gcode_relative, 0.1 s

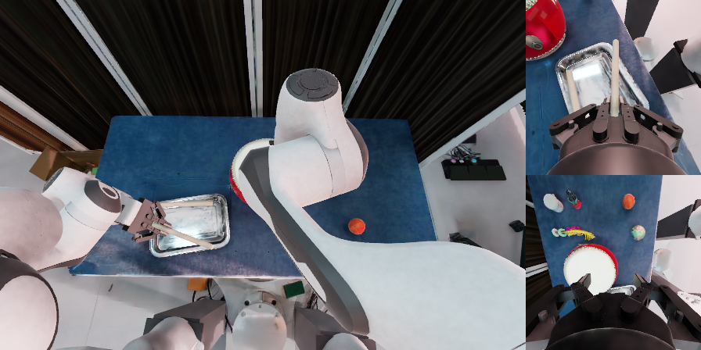R 437 -41 277, 0 0 -100, -100 -6 0, 85. L 316 325 59, -13 -49 -86, -97 26 0, 16. Camera 193 5 873, 38 3 -93, 8 -100 0

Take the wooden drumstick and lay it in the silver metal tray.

T1 G91 G1 X0.0 Y0.0 Z0.0 A0.0 B0.0 C0.0 S84.6
T2 G91 G1 X-0.2 Y0.6 Z-1.8 A0.0 B-0.1 C-0.6 S0.0
